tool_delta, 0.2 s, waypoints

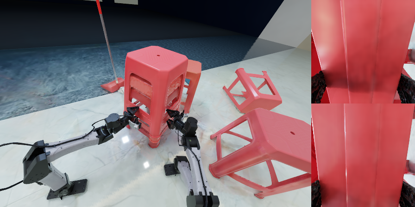R 127 557 434, -63 10 77, 7 100 -7, 90. L -83 553 443, 62 7 78, -5 100 -5, 90. Camera 879, 6 72 70, 100 -8 0

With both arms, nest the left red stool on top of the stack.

R501492501500500499459 L497493500501499500459
